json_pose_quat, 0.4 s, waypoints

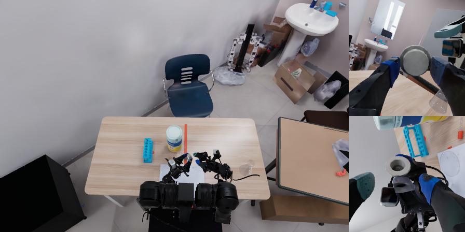R 257 -58 233, 53 75 -40, -28 -29 -92, 56. L 270 -15 214, 63 -63 46, -78 -52 34, 37. Camera -186 32 1369, 54 3 -84, 3 -100 -2
{"right": {"position": [0.257, -0.058, 0.233], "rotation": [0.527, -0.789, 0.277, -0.151], "gripper": 0.056}, "left": {"position": [0.270, -0.015, 0.214], "rotation": [0.477, 0.511, -0.101, 0.708], "gripper": 0.037}}

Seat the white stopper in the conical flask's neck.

{"right": {"position": [0.275, -0.026, 0.221], "rotation": [0.532, -0.788, 0.272, -0.147]}, "left": {"rotation": [0.477, 0.512, -0.102, 0.708], "gripper": 0.029}}
